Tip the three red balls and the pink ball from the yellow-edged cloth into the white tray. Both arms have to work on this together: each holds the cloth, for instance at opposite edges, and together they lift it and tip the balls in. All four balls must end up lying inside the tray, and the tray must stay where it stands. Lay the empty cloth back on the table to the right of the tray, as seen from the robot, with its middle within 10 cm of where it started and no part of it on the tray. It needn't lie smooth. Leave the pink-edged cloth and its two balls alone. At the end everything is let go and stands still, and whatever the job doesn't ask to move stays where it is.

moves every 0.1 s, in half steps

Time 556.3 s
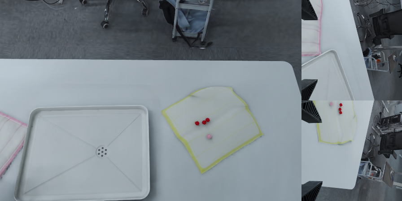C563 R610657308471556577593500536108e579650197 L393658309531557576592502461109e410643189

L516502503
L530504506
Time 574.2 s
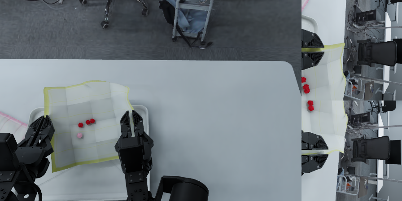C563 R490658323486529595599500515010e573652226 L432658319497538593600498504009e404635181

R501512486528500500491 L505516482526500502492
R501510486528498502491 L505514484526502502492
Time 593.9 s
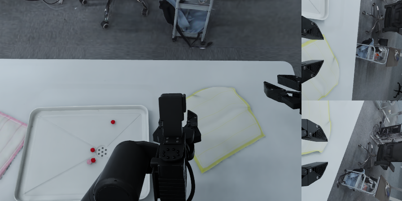C563 R586650344463558572589501545044e631593217 L520651320515563576598483494044e451652235

hold
hold
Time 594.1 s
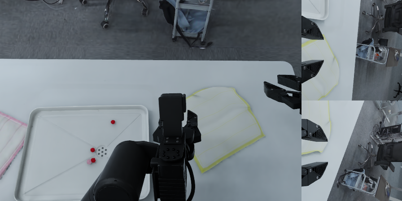C563 R586650344463558572589501545044e631593217 L520651320515563576598483494044e451652235

hold
hold
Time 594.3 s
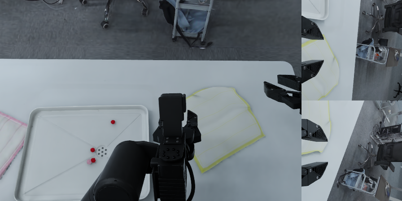C563 R586650344463558572589501545044e631593217 L520651320515563576598483494044e451652235

done
